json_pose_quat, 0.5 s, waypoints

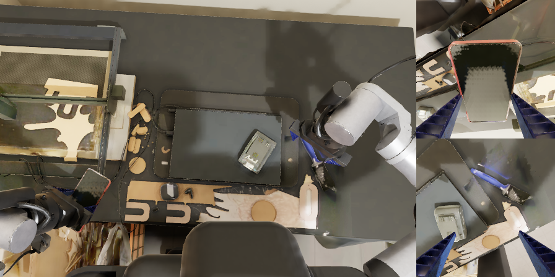R 336 -272 197, 0 0 -100, -60 -80 0, 102. L 199 356 184, 17 -19 -97, 51 86 -8, 77. Camera 158 15 1105, 23 0 -97, -1 -100 0
{"right": {"position": [0.336, -0.272, 0.197], "rotation": [0.002, 0.948, -0.317, 0.001], "gripper": 0.102}, "left": {"position": [0.199, 0.356, 0.184], "rotation": [0.110, 0.260, 0.957, -0.070], "gripper": 0.077}}

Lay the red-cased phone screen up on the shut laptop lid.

{"right": {"gripper": 0.103}, "left": {"position": [0.302, 0.198, 0.120], "rotation": [0.123, 0.280, 0.929, -0.208], "gripper": 0.062}}
